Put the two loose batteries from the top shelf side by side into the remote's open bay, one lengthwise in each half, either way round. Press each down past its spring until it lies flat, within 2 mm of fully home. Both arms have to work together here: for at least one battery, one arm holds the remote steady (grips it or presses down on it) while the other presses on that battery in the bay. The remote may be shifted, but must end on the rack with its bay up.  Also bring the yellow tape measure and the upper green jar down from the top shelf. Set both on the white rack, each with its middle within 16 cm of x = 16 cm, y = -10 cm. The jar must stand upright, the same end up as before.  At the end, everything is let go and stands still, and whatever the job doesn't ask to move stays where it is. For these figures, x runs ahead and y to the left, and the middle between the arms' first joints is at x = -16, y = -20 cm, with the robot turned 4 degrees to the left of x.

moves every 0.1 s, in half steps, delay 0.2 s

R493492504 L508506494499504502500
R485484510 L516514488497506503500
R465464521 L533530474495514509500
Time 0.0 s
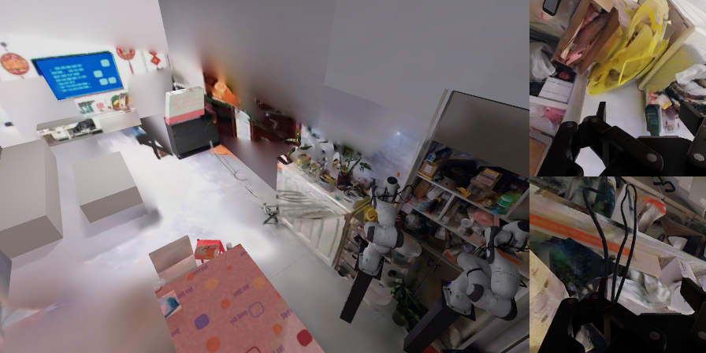C538 R887854525525587543413501549088e800846412 L742858635524587542412501548089e679815498

R446446534 L551544463492522512500
R444444533 L553540464492522512500
R437438536 L558544459490524514500
R432436538 L561548456488526513500
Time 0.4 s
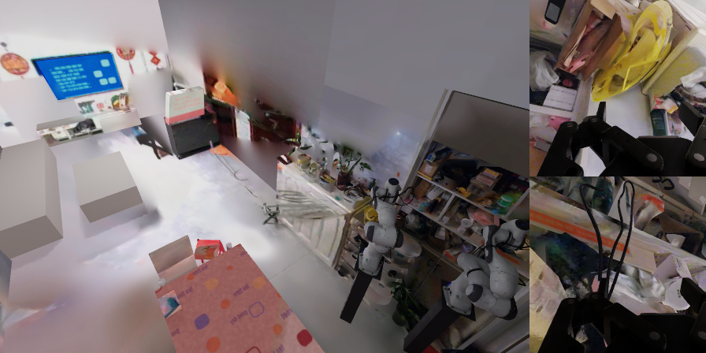C538 R883849528527586544413503549088e800845412 L747864631522589539416497554089e677814499

R427430543498500506500 L566552453487528515500
R441444537498500508500 L555542462488522513500
R440444539498500508500 L556542460488524513500
R438442540498500508500 L559546457486524512500
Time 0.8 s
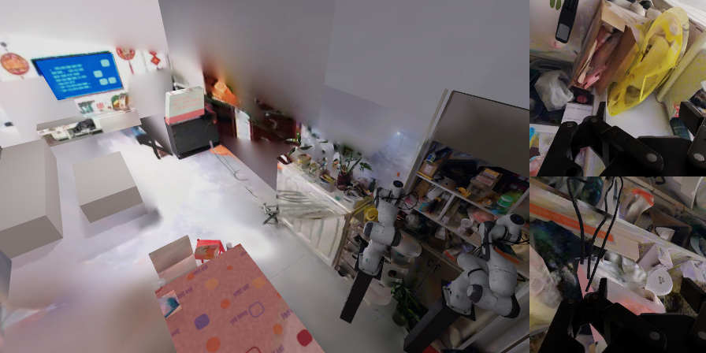C538 R875841532528585544413503549088e801843412 L753870626520592534422494562089e676812502

R429436543498500508500 L567552451485528514500
R439446536498500508500 L556542458486522511500
R439444538498500508500 L559544457486524511500
R436442541498502508500 L563546456486524512500
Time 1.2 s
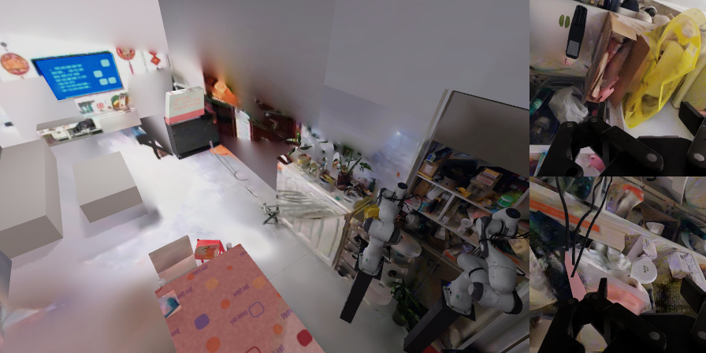C538 R867833537528585544413503549088e802837414 L761878620516595527430491571089e675808508

R428436545498502508500 L571552450485528514500
R441448537498502506500 L560540461486522511500
R446448540498508506500 L563542463486522511500
R449448545498512506500 L568544462486524511500
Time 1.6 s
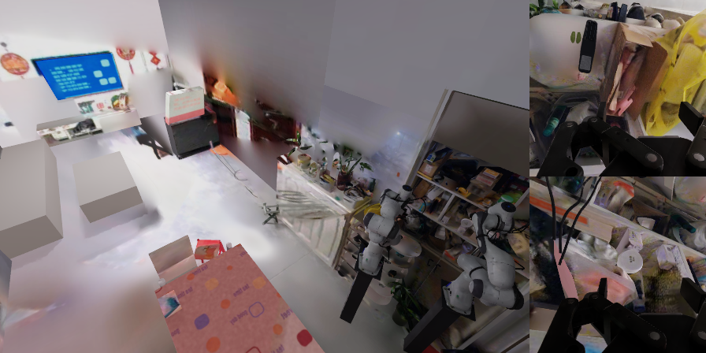C538 R860825542529585544413503550088e802831417 L767885614512597522439490579089e677803514

R445442550500516506500 L576548456486528512500
R450438556501524504494 L584552450483530514500
R457438560501530504494 L586556449483530516500
R463440560501534504494 L586556450483528516500
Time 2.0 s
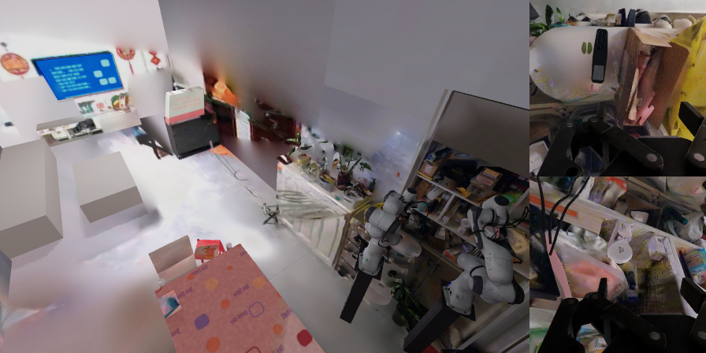C538 R853818548532584543418503557086e800826423 L775892608507598516450490586089e682797523

R466438565501538504500 L583564454483526516500
R465436567501540502500 L580570457483524514500
R467440563501536502500 L569566464484522512500
R464438564503538503495 L560574472487516509500
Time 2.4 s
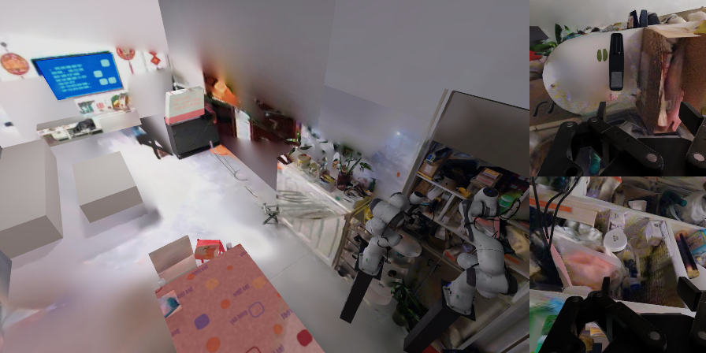C538 R849811555540583538428503569082e796820432 L783900602502599511460490591089e690792531

R464436566503540503495 L554582481488512505500
R468442557503536505495 L544572484491508503500
R469438562503536503500 L537572488491506502500
R472434567503538503500 L532570491494504500500
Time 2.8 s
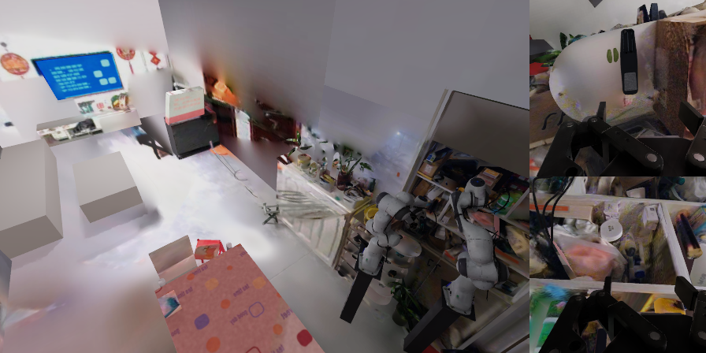C538 R844802565549582531444502583077e791814447 L789913600498600507467492594089e702787541

R477442558503534503500 L529558494
R486446567501532502500 L523546494
R498452570502528501500 L518536495
R504460564502522501500 L516524496
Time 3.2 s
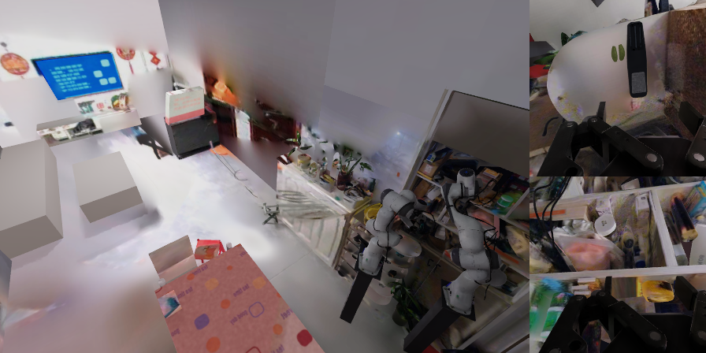C538 R840796574553581524458501591077e790809461 L792921599498600506468494595089e710786546

R512468558502516501500 L513514498
R515476546499510502500 L511506499
R516482536499508502500 L511502499
R515486527499506502500 L511500499
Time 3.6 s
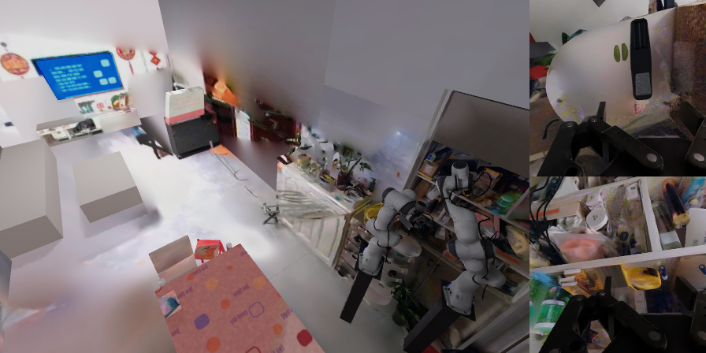C538 R841793583555581521464500593077e791806470 L792924599498600505469495595089e713786548

R512488522 L511500499
R509488517 L511500499
R509488517 L508502500
R509488517 L506502500
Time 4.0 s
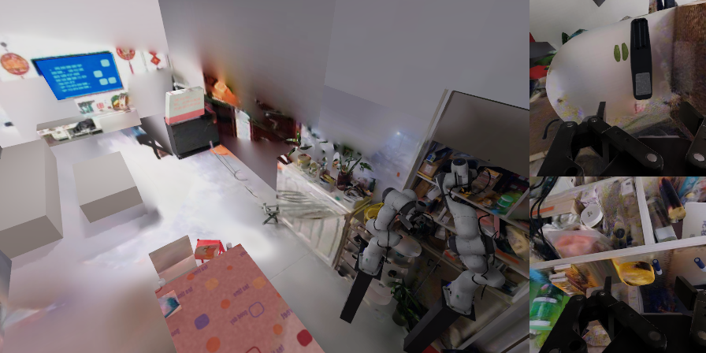C538 R843793587554582521464500593077e793804475 L793923599499600505469495595089e713786548

R511490518 L504504501
R510490515
R509490511
R506488508
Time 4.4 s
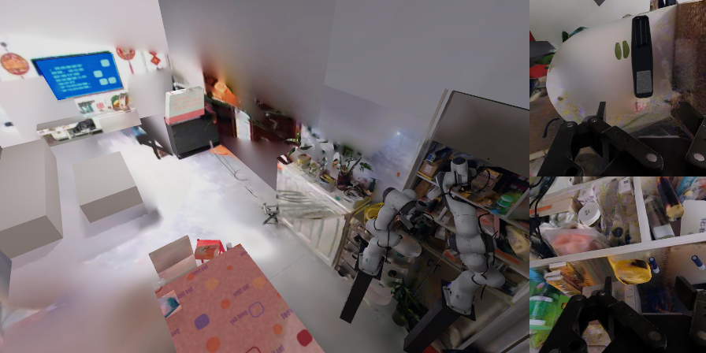C538 R844793590554582520465500594077e794803477 L794924599498600505468495595089e714786549

R505488506
R503488503
R503490503
R506490502
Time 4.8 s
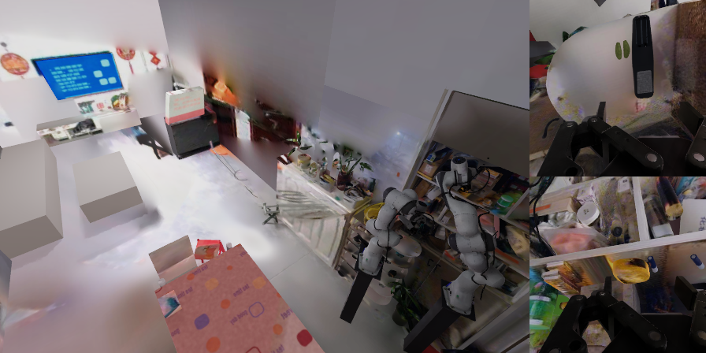C538 R844792590554582520465500594077e795803478 L794924599498600505468495595089e714786549

R503492503
R502496501
hold
hold
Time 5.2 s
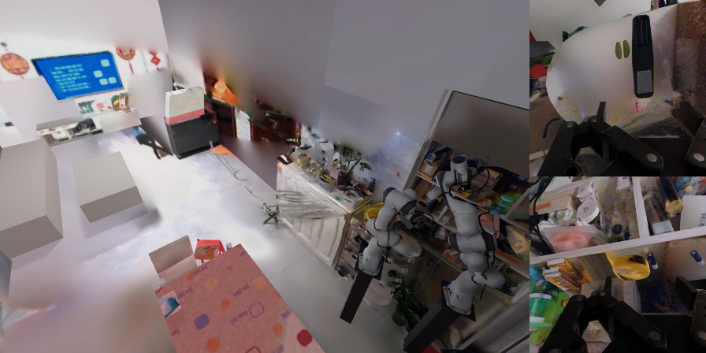C538 R845791591555581520466500594077e796802478 L794924599498600505468495595089e714786549

R497502497
R497502497
hold
hold
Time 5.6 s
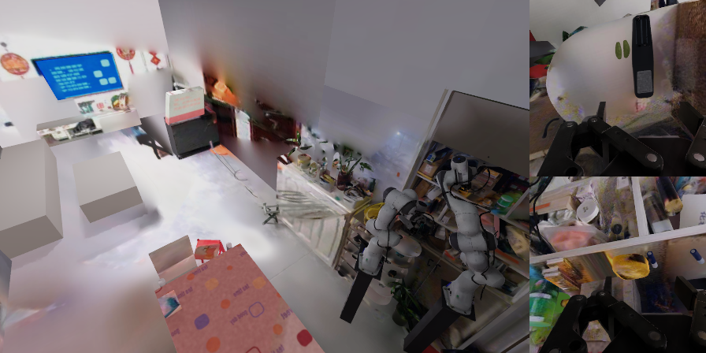C538 R845791591554581520466500594077e796802478 L794924599498600505468495595089e714786549

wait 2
R507502498501488498500
R513506498503476497500
R521508498504464495500
R528514496504456495500
R533518493504452493500 L498510501
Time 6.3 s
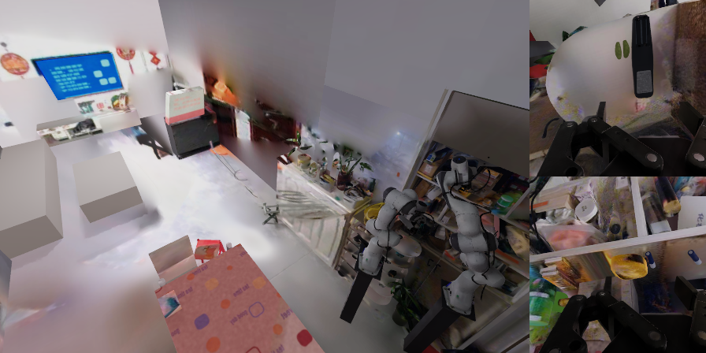C538 R845791591553581524460499592077e797801475 L794924599498600505468495595089e714786549

R532520491504452493500 L497520503
R530518490506452493500 L495550509498504499500
R527516487508454494500 L494578513496506501500
R517512486508466494500 L495574511495506503500
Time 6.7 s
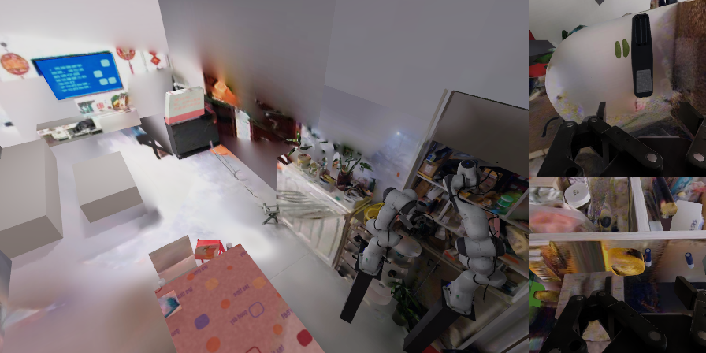C538 R850792592548580536440500580077e800800466 L794925599499600505468495595089e716786550

R515512486508464494500 L496584513495508503500
R513510485510462495500 L499586516495510503500
R517510486510456495500 L499572516495508503500
R520510483511454497500 L498556514495508503500
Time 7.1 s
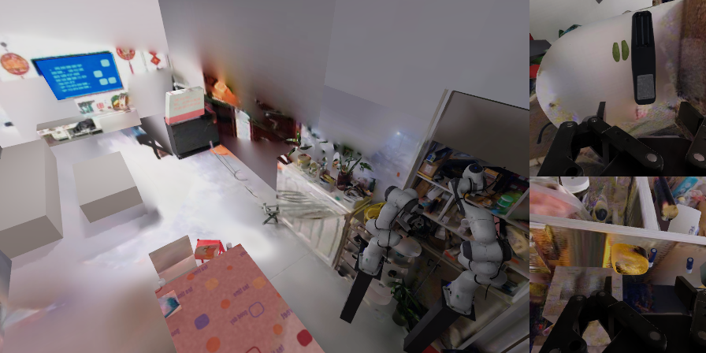C538 R853794592542578546426501567077e803800458 L793936601500600504469496595089e723787556

R522510483511452497500 L500536513495506503500
R522508483511452497500 L505520512498506501500
R513506483511464497500 L505520510
R505504485511478499500 L503526509
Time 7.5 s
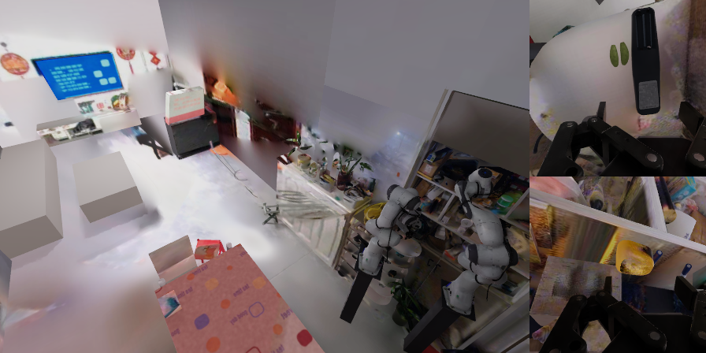C538 R857796592532577555413501549077e807800453 L793940601499600503470497595089e727789561

R500518494511488499500 L502540507
R499528498509492498500 L500550506
R502534501509494498500 L498554506
R503524497508494500500 L498546506
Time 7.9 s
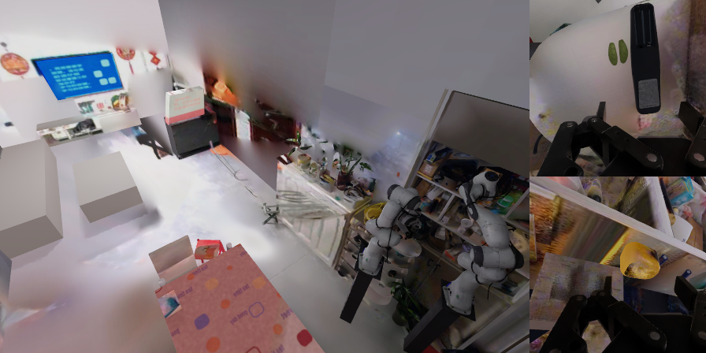C538 R858800593530577557411501545077e809799450 L793943602500600503472497596089e730789563

R503518497508494500500 L501542504
R502512494511494499500 L504538507
R501512496511494499500 L504536507
R501512496511496499500 L505536506
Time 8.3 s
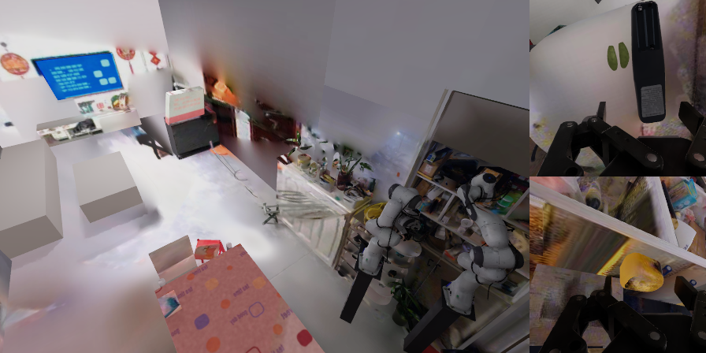C538 R858804594529577556410501545077e809800450 L792947601500600503473497596089e733791566

R502512494509496498500 L503536505
R502510494509496498500 L503536505
R502508494508496500500 L503536503
R502502492510496501500 L503530503
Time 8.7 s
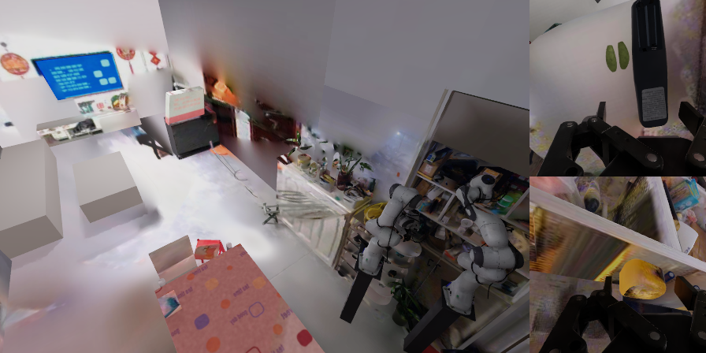C538 R859807595529577557410502544077e809800450 L792950602500600503472497596089e736792568

R501498490510496501500 L504524501
R501494490511496499500 L504518501
R499490489509496498500 L504514501
R499490489509496498500 L504512501
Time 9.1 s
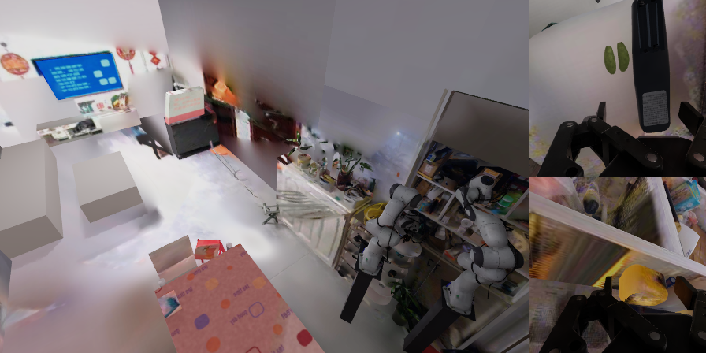C538 R859808596529577557410501544077e808800450 L792952602500600502472498596089e738793570

R500490487509496498500 L504510499
R502492488508498500500 L502506499
R506494487
R509496490
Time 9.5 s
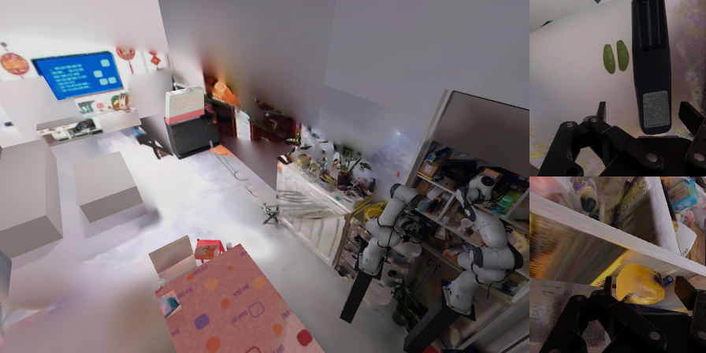C538 R858808595528575560410500543077e807801448 L793954602499600502472498596089e739794571

R507498496
R504500501
R503500505
R500500506
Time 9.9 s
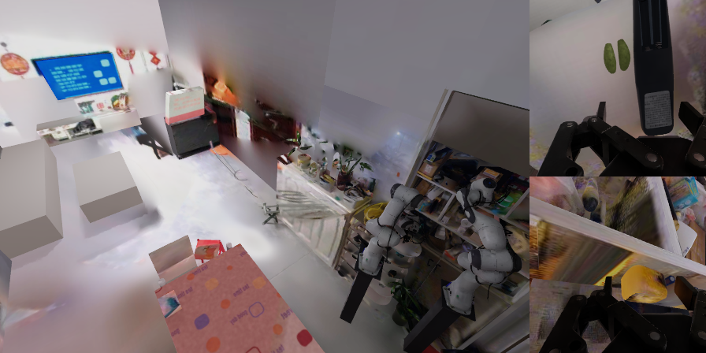C538 R859807593529574560410500543077e806802447 L793954602499600502472498596089e740794571

R498500506
R498500506
R498500506
R498500506
R498500506
R498500506
R498500506
R498500506
R498498506
R496496505
R496496505
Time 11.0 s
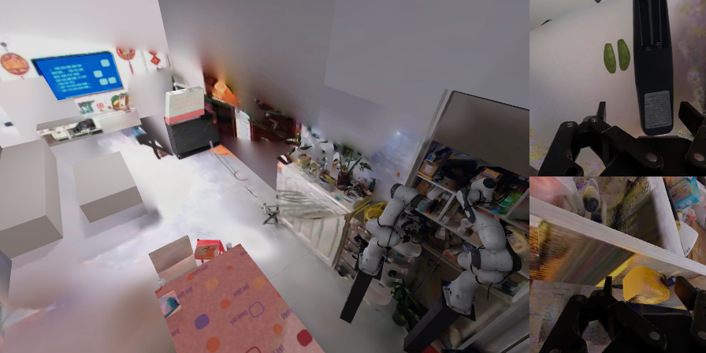C538 R859808594528575560410499543077e806802447 L793954602499600502472498596089e740794571

R497496503
hold
hold
hold
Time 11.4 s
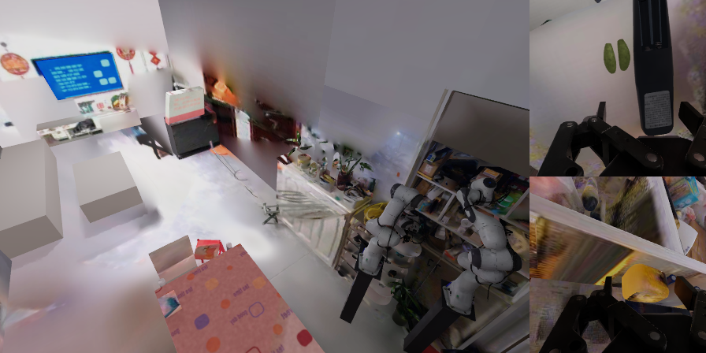C538 R859807594528575560410499543077e806802448 L793954602499600502472498596089e740794571

hold
hold
L497500497
L497500497
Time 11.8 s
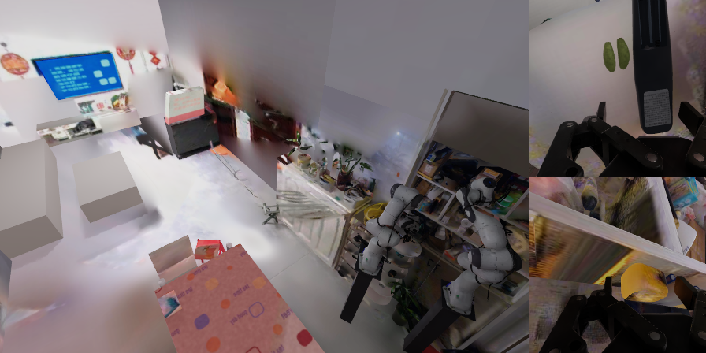C538 R859807595528575560410499543077e806802448 L793954602499600502472497596089e739794571

hold
hold
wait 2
R499500498500500500460 L500500500500500500460
R501500498500500500460 L500500500500500500460
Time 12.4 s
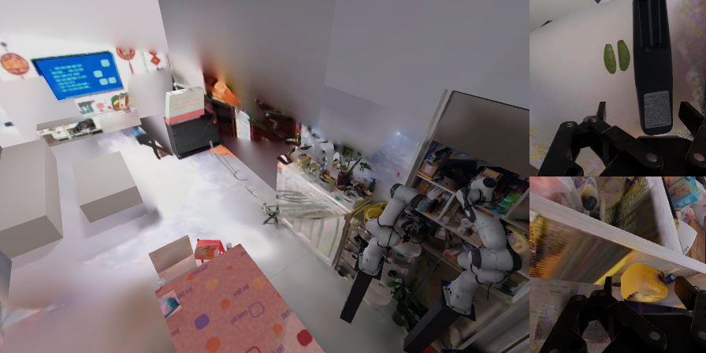C538 R859807595528575560410499543077e806802448 L793954602499600502472497596089e739794571

R501500498500500500460 L500500500500500500460
R501500498500500500460 L500500500500500500460
R501500498500500500460 L500500500500500500460
R501500498500500500460 L500500500500500500460
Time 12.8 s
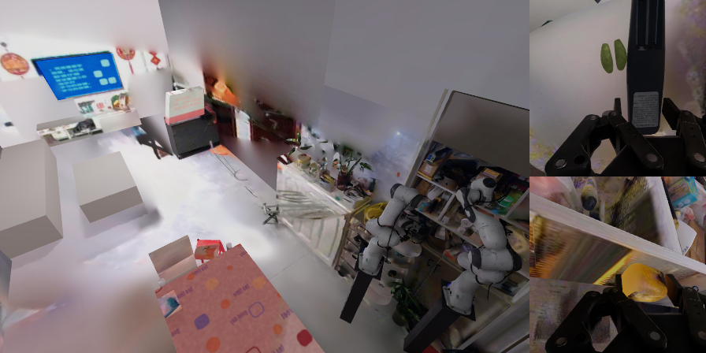C538 R859807595528575560410499543056e806802448 L793954602499600502472497596045e739794571

R501502498500500500460 L500500500500500500460
L500500500500500500460
L500500500500500500460
hold
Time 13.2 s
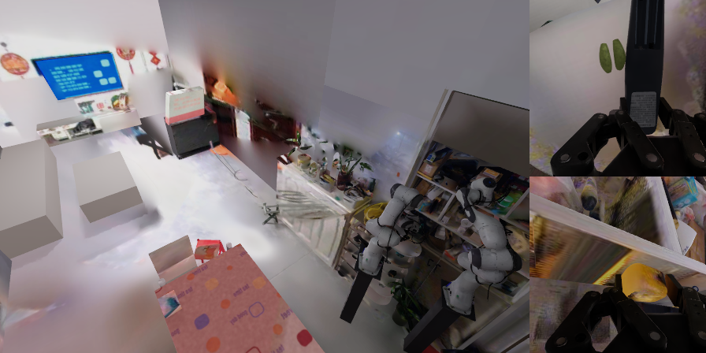C538 R859807595528575560410499543056e806802448 L793954602499600502472497596042e739794571

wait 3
R501494496
R500488494
R500472485 L500496500
R499454481 L501490498
R493436469 L501476498
R485422458 L501462496
R469428443 L501448496
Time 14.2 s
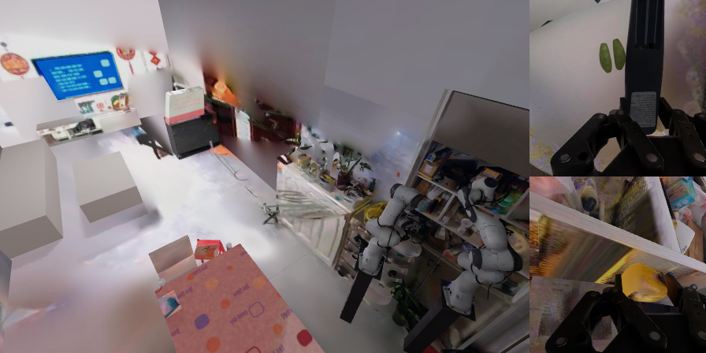C538 R858803592526575560409497542056e807802447 L793953602499600503473497596042e738793570

R456438431500502494490 L501438496
R464456439500502492490 L500450494
R457470435500504492490 L500458494
R452480429500506494490 L498468491
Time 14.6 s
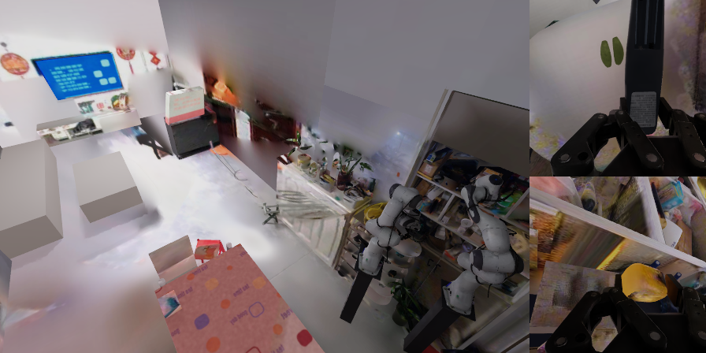C538 R852796585525576561409498541056e806804444 L794945602499600504472496596042e733791566

R455486432501508496490 L498476491
R452504431501514498490 L502484492496498499490
R449524433498520499490 L506490493496494499490
R460530444498520499490 L508494494496494499490
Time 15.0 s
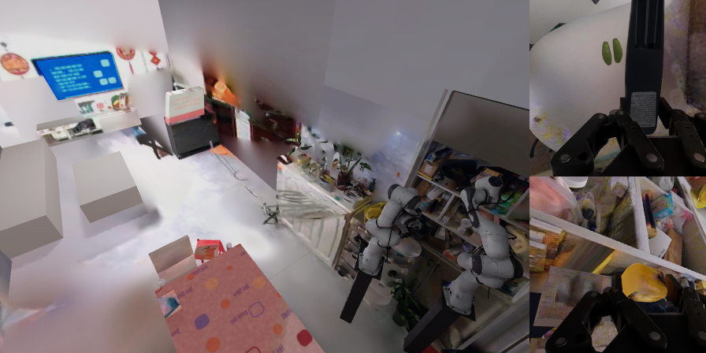C538 R844794577525576559409499541056e803809439 L793942602499600505472495596042e730789563

R467552457496526501490 L512498493494486498490
R472568467494532500490 L519500493494478498490
R477580472493536502490 L523500494494474498490
R481588473493538502490 L529502494496470499490
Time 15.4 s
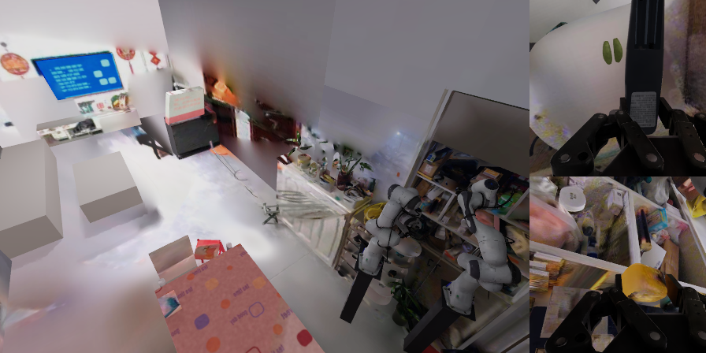C538 R837802571528580554413498548056e800813435 L793942602499600505467495594042e729789562

R487592473494538500490 L535504496496466501490
R490592472494538500490 L539506495496464501490
R496568478496532499490 L537508496496474501490
R501568477498528499490 L539514495494474500490
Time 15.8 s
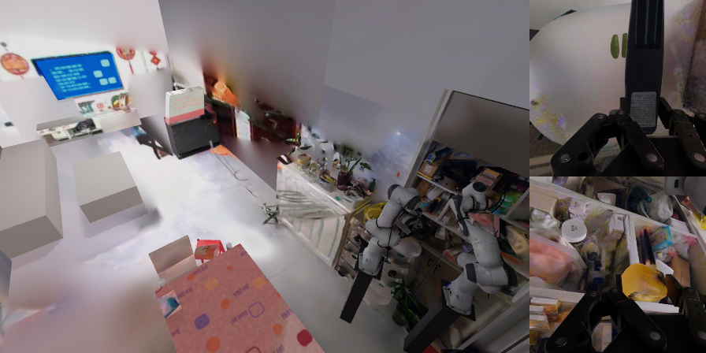C538 R833814569532583545419499559056e797817434 L795941602499600505454495589042e729789562

R501572475500524500490 L542518494494470500490
R500584473499524502490 L544522492494466500490
R503568476502520501490 L542524492494474500490
R504572472502518501490 L542526492493474502490
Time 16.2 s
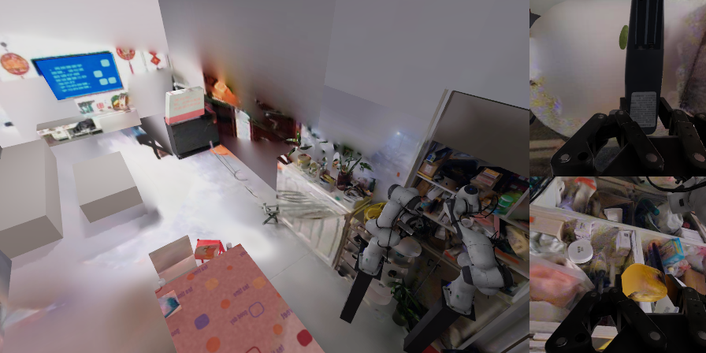C538 R832825566534585539425501566056e794821433 L797940602499600505442496581042e730789562

R505576470504514499490 L542528492493472502490
R505586468504512501490 L545526495493470502490
R504570472506512500490 L541526496493476502490
R506572475509510498490 L539526495493480502490
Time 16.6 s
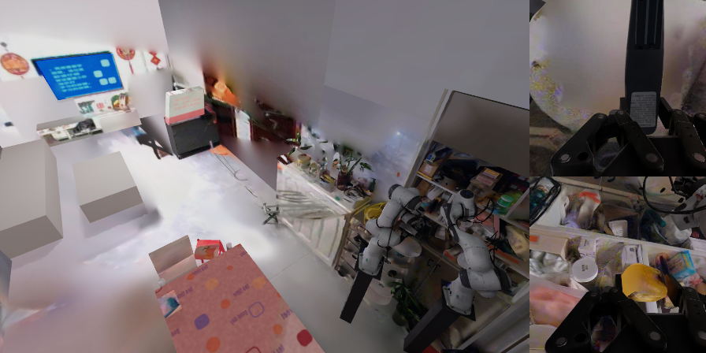C538 R832838562535587534428502569056e792826430 L800941602499600504430496572042e732790563

R507574475509510498490 L535526496495482503490
R510584474509510498490 L533526495495482503490
R510568480509510498490 L530524497495486503490
R512570481509510498490 L528526498495490503490
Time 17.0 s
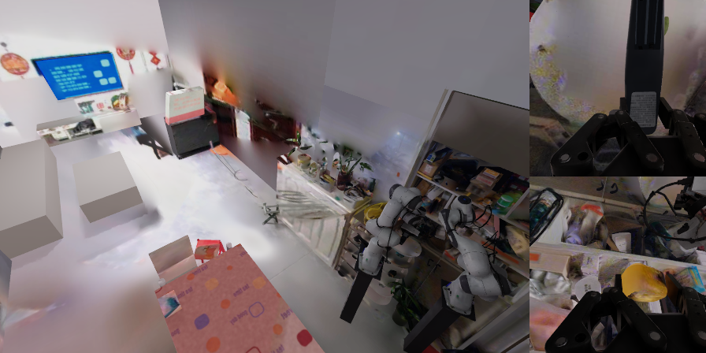C538 R831847559534588532428502570056e793831426 L802941602499600504425496566042e733791564

R511572478509510498490 L525528499495494503490
R511582476509512498490 L525530501495494503490
R511564483511510497490e514554460 L523528501495496503490
R506566485512510495490e521554456 L525534501
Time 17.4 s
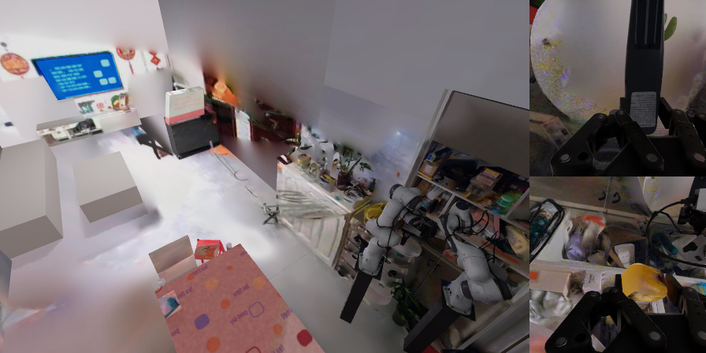C538 R831861555533589530429502571056e795836420 L803942601498600504423496563042e734791565

R498572487514508496490 L527540502
R491582487511508497490 L529546502
R486586490514506494490 L530552505
R485584495515506492490e537552455 L531556507
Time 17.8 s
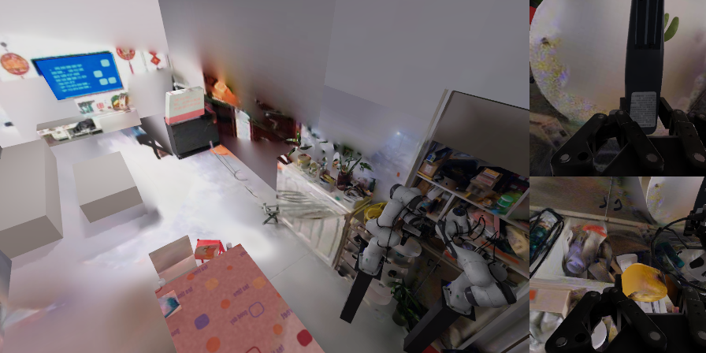C538 R828873553533589530429502571056e799840415 L803944601498600503422496563042e736792566

R482580499517504491490e540546458 L531558507
R489554501517506493490 L529550507
R486554504516504494490 L527548506
R481558507516504496490 L527544506
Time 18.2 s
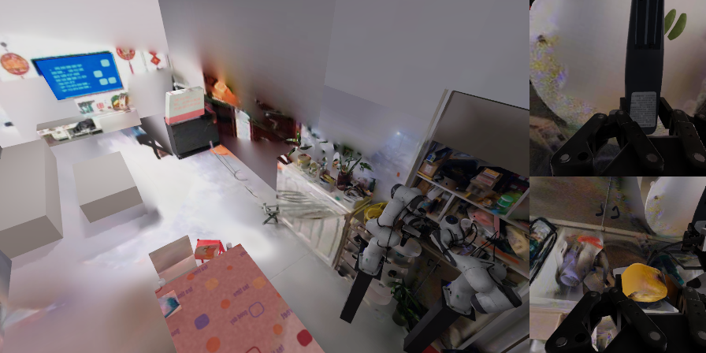C538 R823885551536587533429503570056e805843410 L804948602497600502422497563042e739794569

R476570510514504494490 L525544506
R487556509512504493490 L525540506
R485560510512504493490e511504493 L524538505
R478566510512502495490e509496497 L524536505
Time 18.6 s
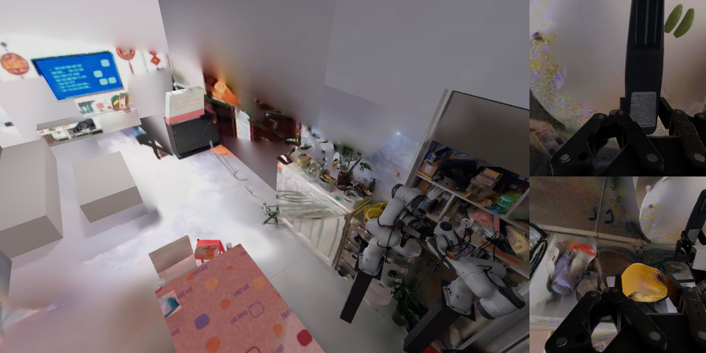C538 R819893551538585537428502569056e808845408 L804950602497600502422497563042e741795570

R470578510511502497490 L522536504
R479566506509504498490 L522534504
R481570509509504498490 L522532504
R478574512509502498490 L522532504
